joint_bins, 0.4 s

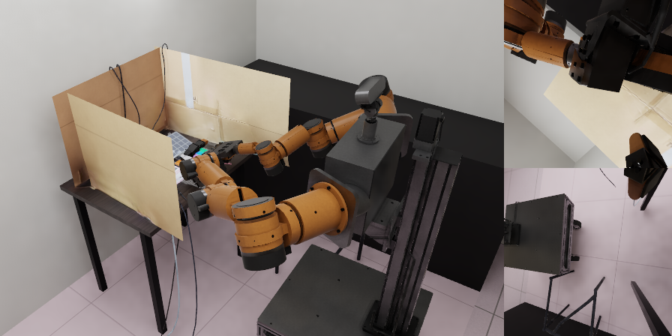R joints 160 -102 10 34 -1 -68 -85, 716 -86 34, -26 21 -94, -71 63 33, 150, tips -94 -45 167, -184 -206 115, -161 -230 108, -37 -90 43, -19 -109 35. L joints -153 -97 -93 23 1 -34 68, 784 -75 158, 4 -94 33, 11 -33 -94, 151, tips -95 47 167, -184 208 114, -160 229 104, -37 91 41, -18 109 34. Torso joints 407. Base. Camera -315 1307 1267, 43 -70 -56, -85 -52 0

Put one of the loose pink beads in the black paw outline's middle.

128 128 128 128 128 128 128 255 128 128 128 128 128 128 128 128 128 128 128 128 128 128 128 128 128 128 128 128 128 128 255 128 128 128 128 128 128 128 128 128 128 128 128 128 128 128 128 116 118 135
